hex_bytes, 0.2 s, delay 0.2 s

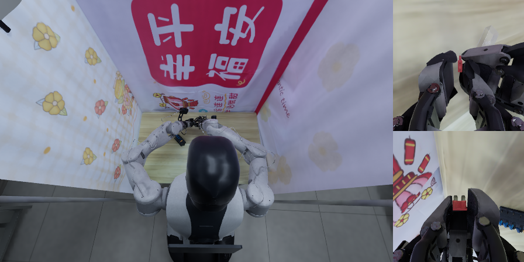R -3 1192 570, -40 75 53, 7 59 -80, 16. L -25 1184 566, 62 61 50, 78 -54 -30, 8. Camera 1303, -1 92 38, 100 1 0

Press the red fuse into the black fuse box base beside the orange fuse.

7FA7FD7FE800800800EC0801804805800800800F1E
